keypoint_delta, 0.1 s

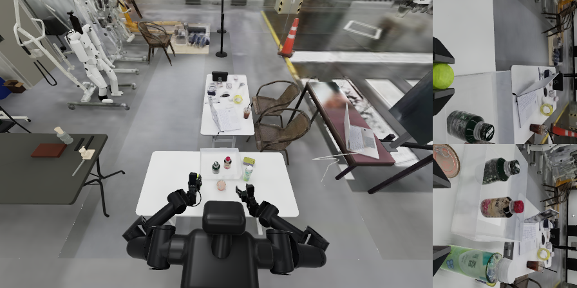R 198 1143 521, -20 42 88, 98 0 22, 67. L -126 1102 577, 5 44 90, 100 1 -6, 30. Camera 1290, 1 78 62, 100 -1 0

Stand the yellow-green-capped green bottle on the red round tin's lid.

R500500500496501499505500501 L560488494471496504531497500
